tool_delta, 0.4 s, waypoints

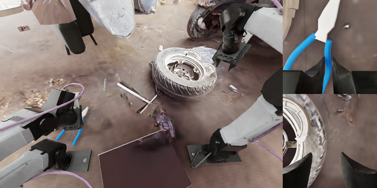R 402 347 442, 54 79 28, 64 -17 -75, 50. L -281 530 221, -5 87 49, 99 -1 11, 12. Camera 551, 1 79 61, 100 -2 0

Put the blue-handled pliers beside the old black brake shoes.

R500500500500500500501 L509496497502504499488
